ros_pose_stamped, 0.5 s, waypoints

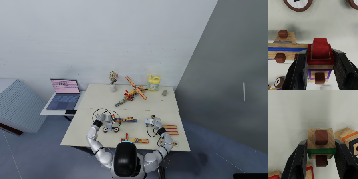R 361 -210 46, 29 12 -95, 96 -8 28, 31. L 345 189 100, 27 -1 -96, 0 100 -1, 31. Camera -57 -44 1066, 65 2 -76, 3 -100 -1
right_pose: {position: {x: 0.3608, y: -0.2095, z: 0.0462}, orientation: {x: 0.721, y: 0.675, z: 0.147, w: 0.056}}
right_gripper: {position: 0.0311}
left_pose: {position: {x: 0.3447, y: 0.1893, z: 0.1000}, orientation: {x: -0.002, y: 0.991, z: -0.006, w: 0.136}}
left_gripper: {position: 0.0311}

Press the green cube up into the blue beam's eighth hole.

right_pose: {position: {x: 0.3609, y: -0.2065, z: 0.0499}, orientation: {x: 0.620, y: 0.771, z: 0.015, w: 0.141}}
right_gripper: {position: 0.0000}
left_gripper: {position: 0.0000}
